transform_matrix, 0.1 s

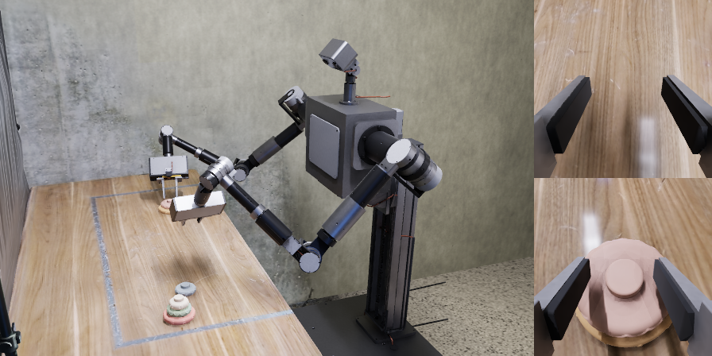R 628 -377 60, 12 70 -71, 98 -18 -1, 39. L 634 51 135, 4 -71 -70, -100 -6 0, 44. Base. Head 0 46. Camera 932 1596 849, -32 -88 -34, -94 34 0
right matrix: 0.133 0.984 0.118 0.628 0.695 -0.177 0.697 -0.377 0.707 -0.011 -0.707 0.060; gripper: 0.039
left matrix: 0.038 -0.998 0.044 0.634 -0.704 -0.058 -0.708 0.051 0.710 -0.004 -0.704 0.135; gripper: 0.044
base: 0.000 0.000 0.000
head: 0.000 0.800

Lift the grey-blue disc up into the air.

right matrix: 0.133 0.985 0.115 0.628 0.696 -0.175 0.697 -0.376 0.706 -0.012 -0.708 0.088; gripper: 0.078
left matrix: 0.036 -0.998 0.043 0.634 -0.705 -0.056 -0.707 0.051 0.709 -0.005 -0.706 0.135; gripper: 0.042
head: 0.000 0.798
